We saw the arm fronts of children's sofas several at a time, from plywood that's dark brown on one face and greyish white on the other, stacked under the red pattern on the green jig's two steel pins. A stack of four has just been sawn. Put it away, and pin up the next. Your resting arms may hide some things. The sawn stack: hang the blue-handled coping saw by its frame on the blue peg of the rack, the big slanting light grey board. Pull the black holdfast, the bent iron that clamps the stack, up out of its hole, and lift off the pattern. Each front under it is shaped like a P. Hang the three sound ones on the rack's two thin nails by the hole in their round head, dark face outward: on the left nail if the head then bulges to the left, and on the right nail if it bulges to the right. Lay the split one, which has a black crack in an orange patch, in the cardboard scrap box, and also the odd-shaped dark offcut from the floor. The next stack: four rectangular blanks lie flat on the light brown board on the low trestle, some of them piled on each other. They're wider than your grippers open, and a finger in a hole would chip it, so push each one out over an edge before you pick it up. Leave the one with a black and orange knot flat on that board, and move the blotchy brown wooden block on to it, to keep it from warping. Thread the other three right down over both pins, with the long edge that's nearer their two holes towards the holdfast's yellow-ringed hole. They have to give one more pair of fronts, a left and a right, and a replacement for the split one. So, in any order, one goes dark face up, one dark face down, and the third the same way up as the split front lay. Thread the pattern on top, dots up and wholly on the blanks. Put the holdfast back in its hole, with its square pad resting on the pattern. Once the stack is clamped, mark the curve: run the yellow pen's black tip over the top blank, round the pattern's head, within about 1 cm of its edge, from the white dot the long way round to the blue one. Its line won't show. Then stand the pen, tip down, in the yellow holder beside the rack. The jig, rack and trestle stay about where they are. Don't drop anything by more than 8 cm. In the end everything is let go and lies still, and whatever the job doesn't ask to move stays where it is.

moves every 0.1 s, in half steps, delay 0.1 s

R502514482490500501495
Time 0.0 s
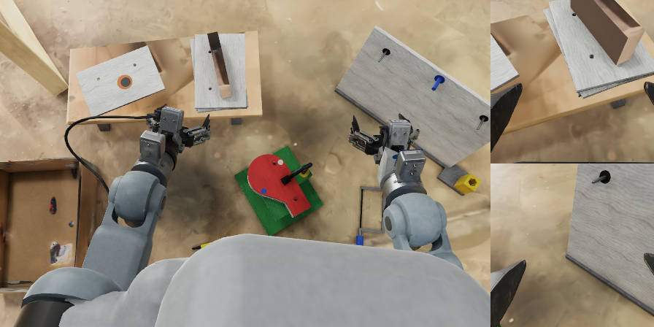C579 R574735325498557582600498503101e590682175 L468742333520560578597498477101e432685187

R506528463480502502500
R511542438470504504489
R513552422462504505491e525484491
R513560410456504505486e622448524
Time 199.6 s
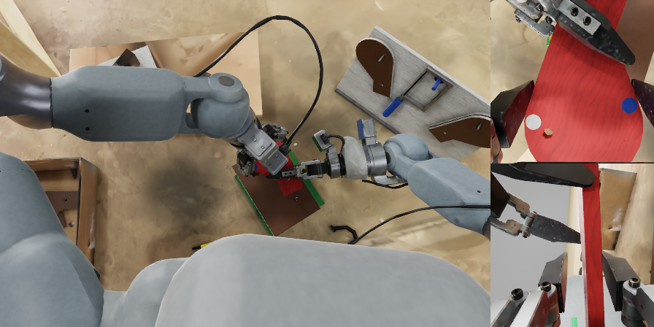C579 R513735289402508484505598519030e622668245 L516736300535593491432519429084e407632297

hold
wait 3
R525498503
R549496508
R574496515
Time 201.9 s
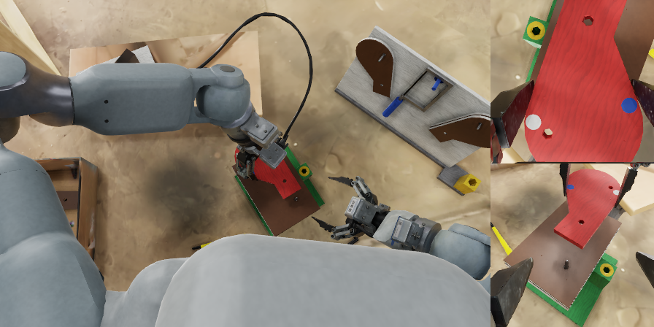C579 R540732275434556550537466587095e647625214 L514746298532592478439502421084e411638298

R484506452541498487505 L498502498
R492506469529498490505
R497506476519498494500
R501506492510500497500
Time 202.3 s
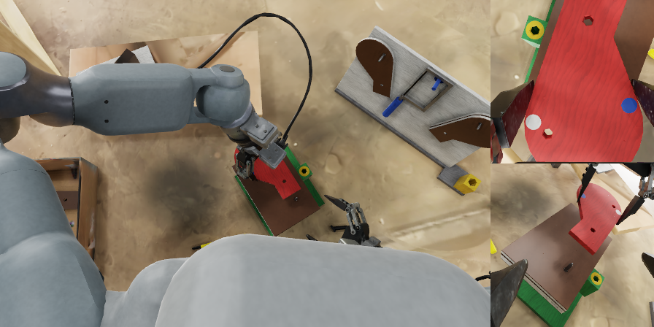C579 R538733269437549560533447578100e647629213 L514747298532592478439502421084e411638298

R499504494
hold
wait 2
L512506486
L527510473
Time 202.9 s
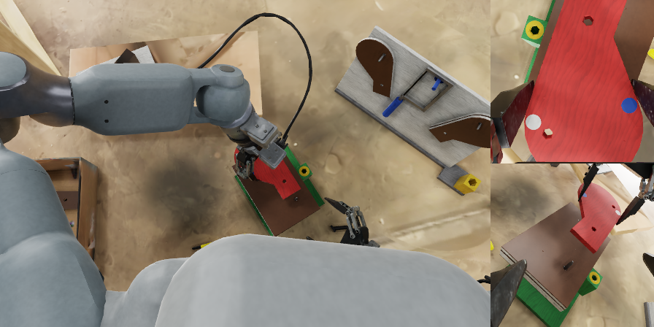C579 R538733269437549560533447578100e646630213 L514747298532592478440502420084e412639298

L538510461
L536512461
L527512473
L518510480
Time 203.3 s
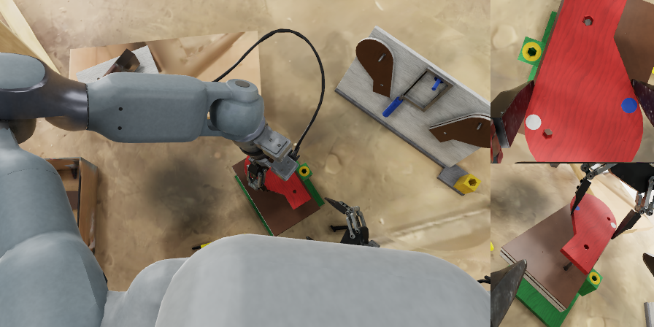C579 R538733269437549560533447578100e646630213 L522749291532592477439502421084e416642299

L507514491
L503518496
L500512500
L500504500
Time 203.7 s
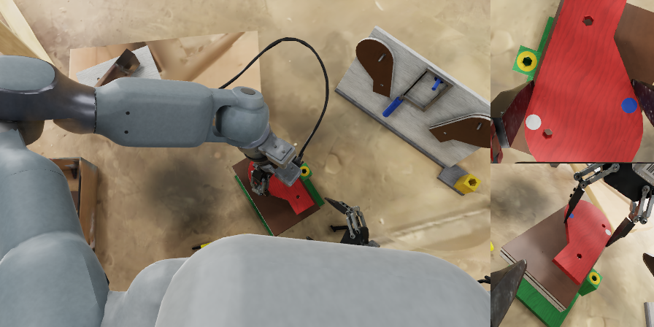C579 R538733269437549560533447578100e646630213 L522752290532592477439501421084e417644299

hold
hold
L500504502
L500508502
L500510502
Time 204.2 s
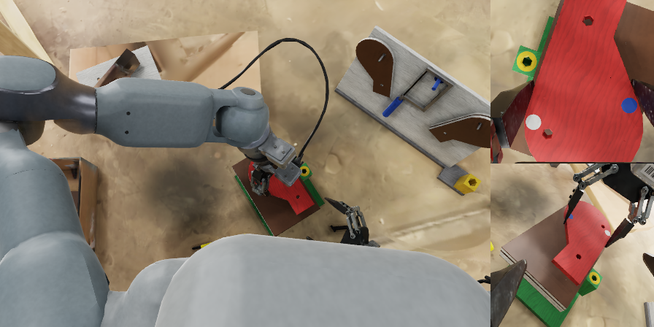C579 R538733269437549560533447578100e646630213 L522752290532592477439502421084e418644299

L500508500
L500508500
L502508500
L502508500
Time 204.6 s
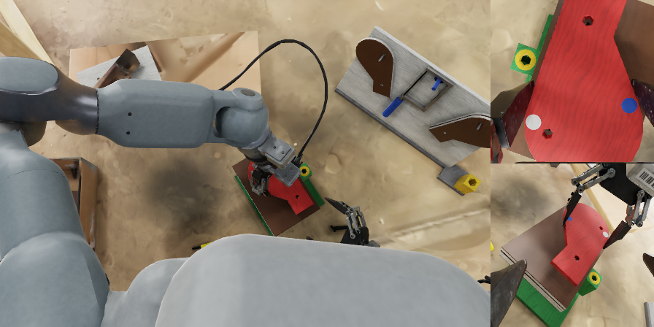C579 R538733269437549560533447578100e646630213 L522754290532592477439502421084e418645299

L500508500
L500506500
hold
hold
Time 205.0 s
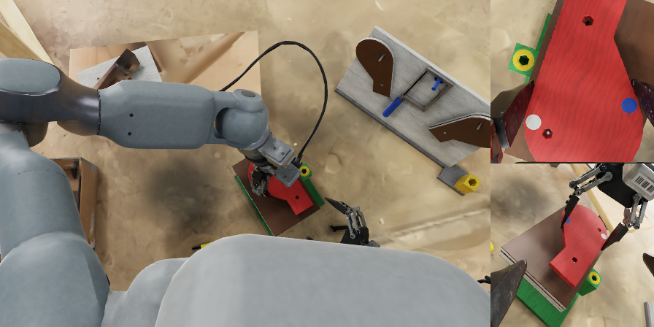C579 R538733269437549560533447578100e646630213 L522755290532592477439502421083e418645299

hold
L500506502
L500512502
L500518502
L500520502
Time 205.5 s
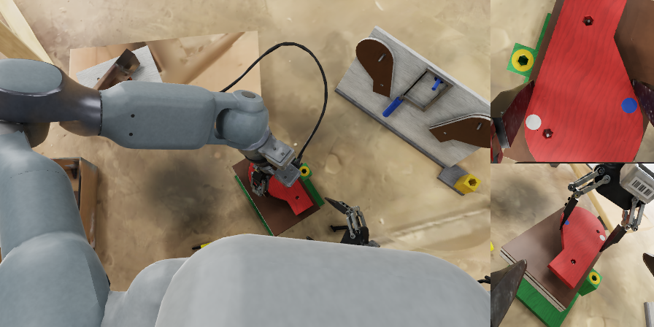C579 R538733269437549560533447578100e646630213 L522757290532592477439502421083e419646299

L500520502
L500520502
L500512502
L500504502
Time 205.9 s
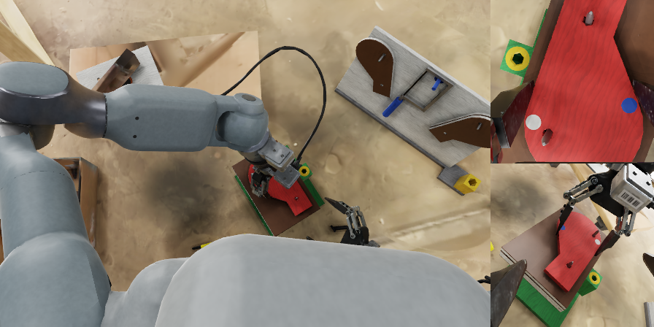C579 R538733269437549560533447578100e646630213 L522760290532592477439501421083e420648299

L500500502500500498517
L500500502500500498517
L498500502500500500515
L498500500500500500505
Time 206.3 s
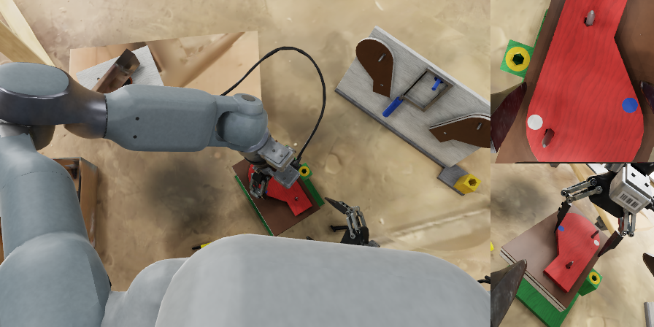C579 R538733269437549560533447578100e646630213 L523760290532592477439502421099e420648299

hold
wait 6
R508508499492510501500 L500484500
R514516498482520502500 L500468500
R519526494470530506493 L502450502
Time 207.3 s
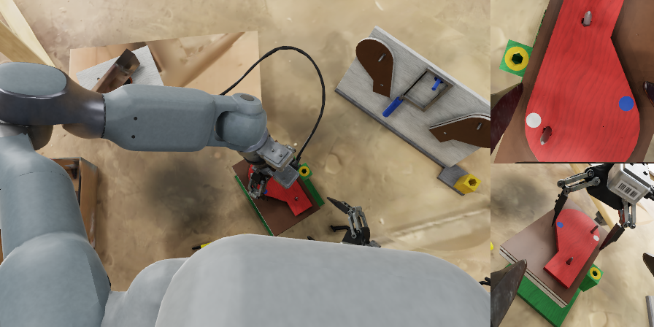C579 R541736269443554562543455579100e646630213 L522756290532592477439502421100e418646299

R523532491463540509493 L502444502
R527538489453548510487 L502452502
R529542488445554513491 L502466502
R529542492445558513487 L500482500
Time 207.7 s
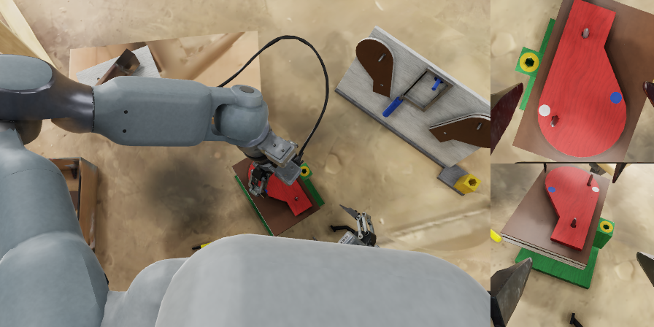C579 R548744266460571557570484570088e646631213 L522749290532592477439502421100e417643299

R529542492447558512491 L500494502
R532542494447556512487
R534542498447556512491
R534542502449556510487
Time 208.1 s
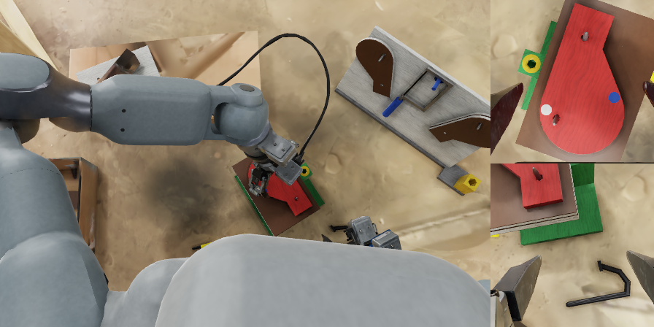C579 R555754261474589537594514532073e645634214 L523748290533592477439502421100e416642299

R536544502447556510491
R539546503447558510487e493524505
R545548507449558508491e491530505
R545550503447558508487
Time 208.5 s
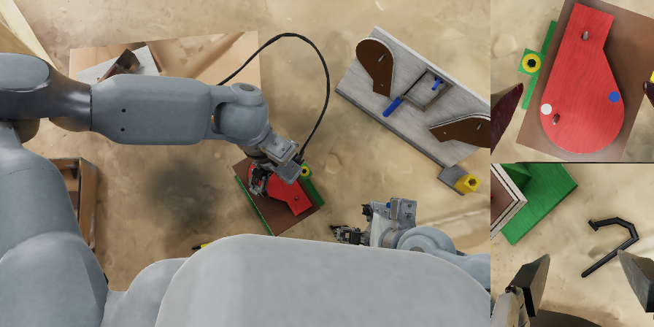C579 R562763259476597507595525481059e644638216 L522748290532592477439502421100e416642300

R548552500447558508491 Le505488507
R549550506449558508487 Le505486507
R551552502447556508491
R547548504456548505490
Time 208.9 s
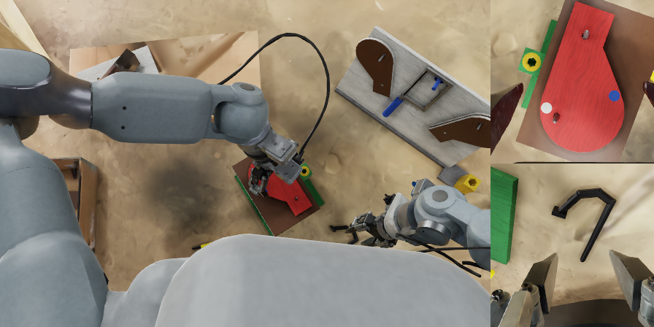C579 R569771257464591479574514435044e642645219 L522748290532592477439502421100e417640300

R543542505464540504494
R528528501474528503494
R523522505482520500500e483532496
R508510503492510501500e489524491
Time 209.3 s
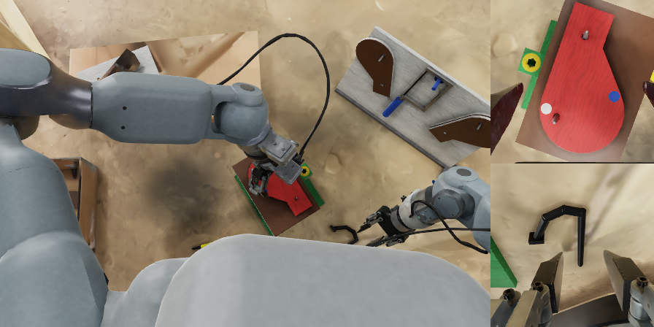C579 R575777257457585470557500418036e639651222 L522748290532592477439502421100e417640300

R498506502
hold
hold
hold
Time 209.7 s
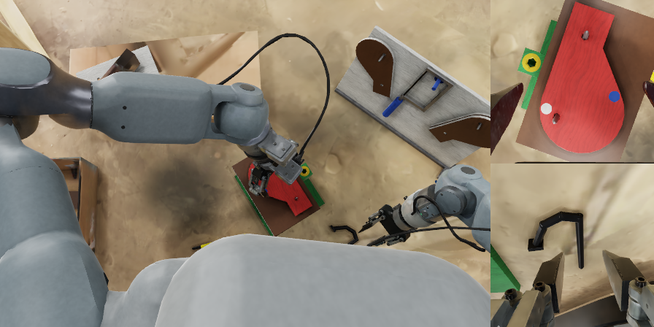C579 R575778257456585470556500417036e638653221 L522748290532592477439502421100e417640300

hold
R485516494
R474530485
R469536476498498500500
R471538473
R480530484e478536483
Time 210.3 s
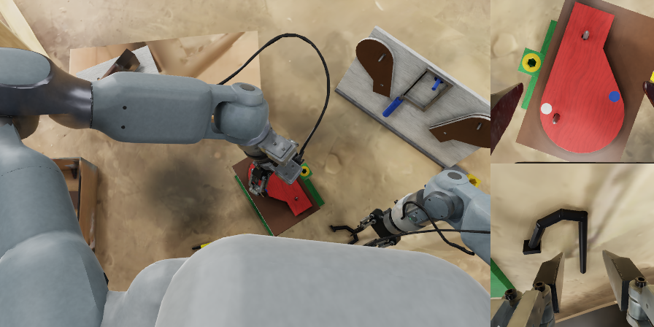C579 R569784254456585470557500418036e635657220 L522748290532592477439502421100e417640300

R488524487e479532478
R496520497
R498520498
R500520498
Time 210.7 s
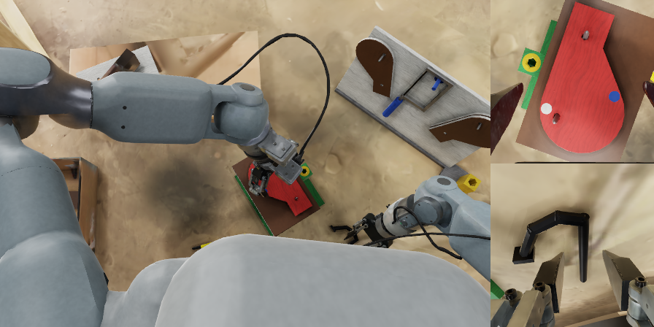C579 R568789253456585469557500418036e632662218 L522748290532592477439502421100e417640300

R500520498
R500514496e489516491
R500506496e493510491
R500500498
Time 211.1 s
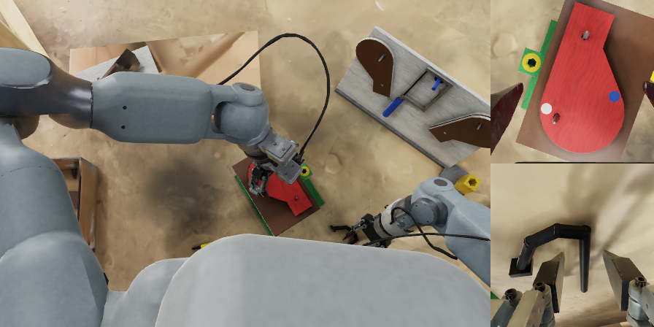C579 R568791253456585470557500418036e630664218 L522748290532592477439502421100e417640300

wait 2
R500502500
R500504500
R500506500
R500506500
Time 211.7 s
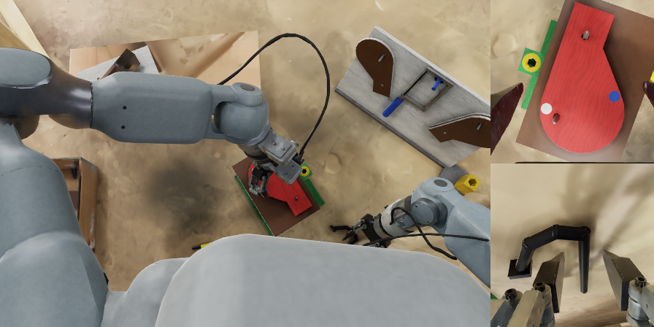C579 R568792253456585469557500418036e630665218 L522748290532592477439502421100e417640300

R500504500
Re493508493
R500504502500500500464e493508493
R500504500500500500464
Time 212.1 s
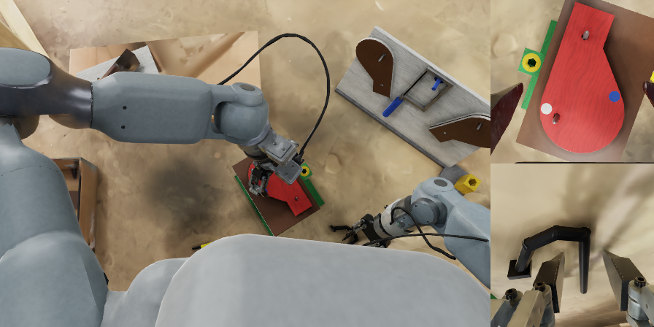C579 R567792253456584470557500418024e630666217 L522748290532592477439502421100e417640300

R503504496500500498476
R502502498500500500491
R502502498500500500491
R502502498500500500491
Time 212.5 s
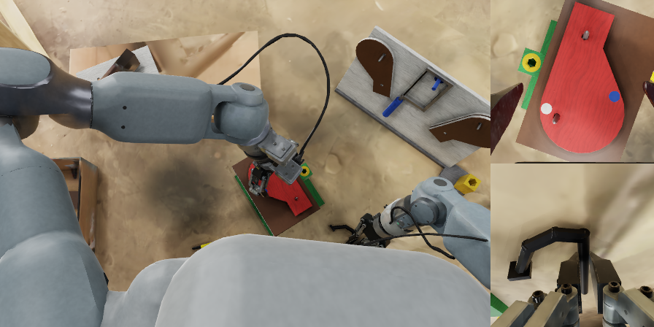C579 R568792253456584469557500418010e631664217 L523747290533591476439501420100e416640300

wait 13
R502478498 L495496507492492499500
R502454500 L492492513484486498500
R501438522514490498491 L482490532473474495500
R497436545526482495491 L480486539465468492500
R492424563537474493491e524462481 L470486556457458493500
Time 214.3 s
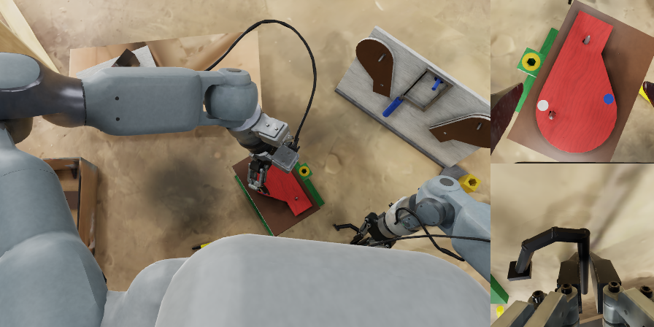C579 R570781257463590476565506424010e635657215 L520744294543582463455484412100e412642297

R489416578546466495491e526456481 L469482560451452492500
R484412583550464494491 L464484567449450492500
R484414581551464492491 L463484565446448490500
R472418572551464492491 L465486563447450492500
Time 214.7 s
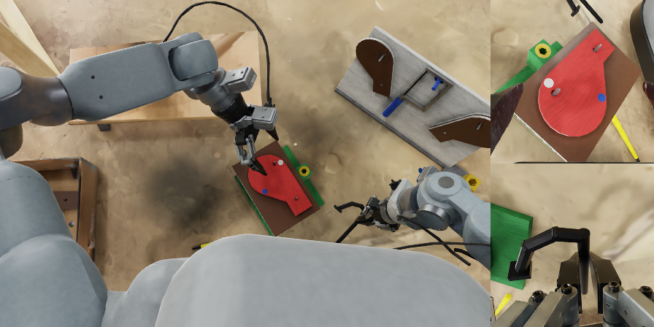C579 R570768271472596498581522445010e639650212 L516738303561564453480455413100e408645293

R465422565551464492491 L463488561449452492500
R456426556551466492491 L470492552459460493500
R453432548551466492491 L473496540465468496500
R446436541549466492491 L481496526475478497500
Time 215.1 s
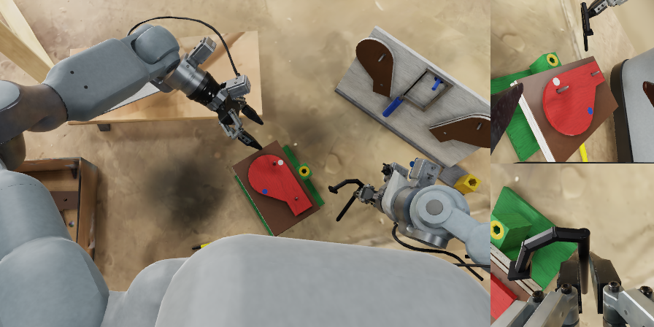C579 R564754285477593529593530479010e642643210 L512734313578544455499430429100e407650289

R446440539549466492491 L486498520484486498500
R442448535549466490491 L493500509492492499500
R443456531549468490491 L496502502
R433466526547468490491
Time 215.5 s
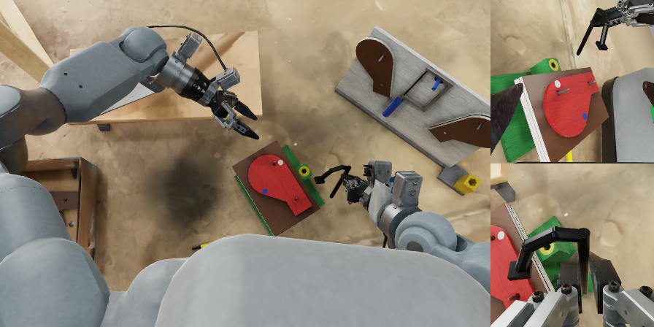C579 R554743294473578556596523514010e642643209 L510734315581541458503425434100e407651288

R432474522547468488491
R433484516545472491491
R441494511539476489491e474548485
R456502505527482491491e478540487
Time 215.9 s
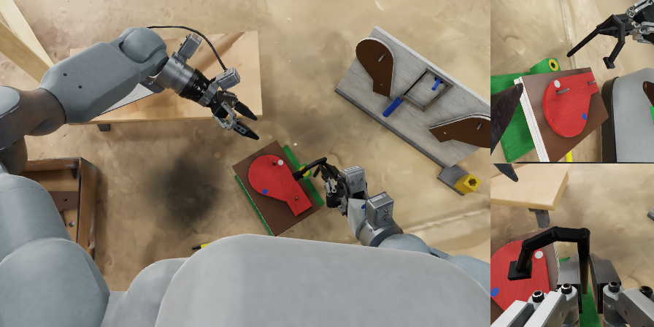C579 R541739298465559573591505540010e639650207 L510734315581541458503425434100e407651288

R472502505520488496491 Le503490508
R491500507510496499491 Le503490510
R498502502
R501496506
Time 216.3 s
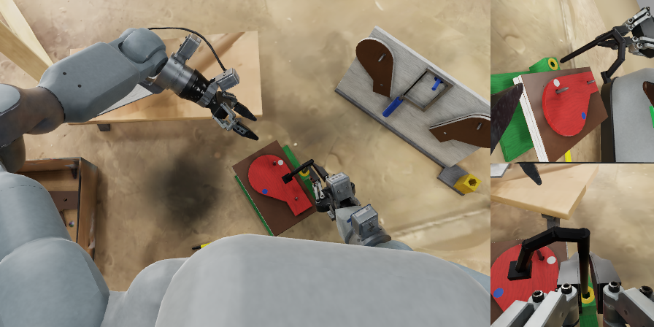C579 R537740298462554575589500545010e636654206 L510734315581541458503425434100e407650289

R501496506
R499496506
R499496506
R503496506
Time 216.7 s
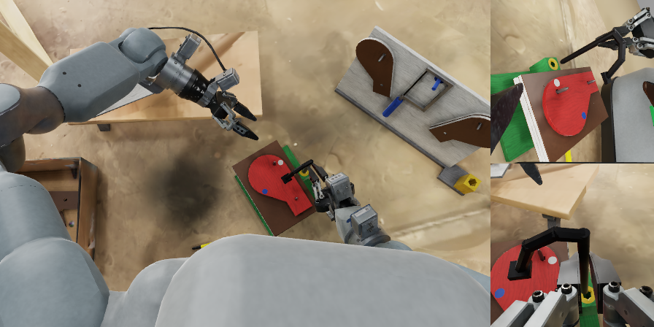C579 R537740298462554575589500545010e636655206 L510734315581541458503425434100e407650289

R502498504
hold
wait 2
R502510502
R504522503500504500491
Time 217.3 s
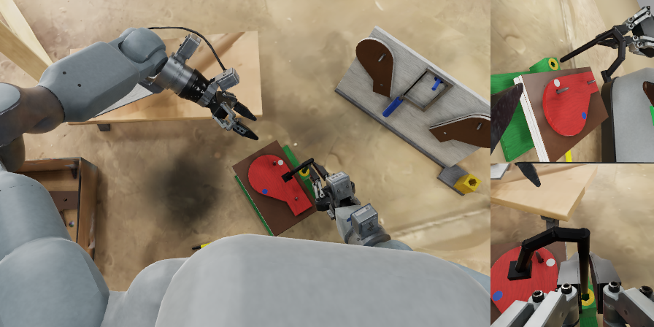C579 R537741299463553576590500544010e635656206 L510734315581541458503425434100e407650289

R502524504
R500520500
R500520498
R498520496
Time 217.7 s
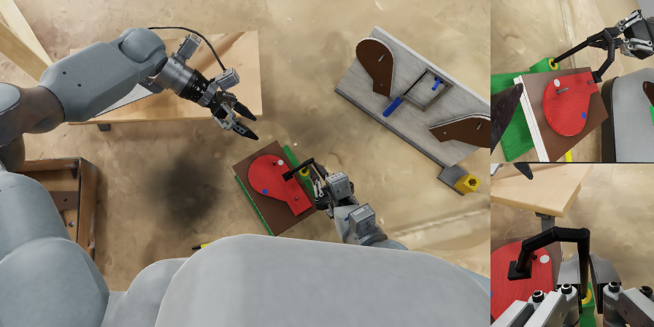C579 R538744299464553576590499543010e634658206 L510734315581541458503425434100e407650289

R498522496
R500524498
R500516498
R500508498
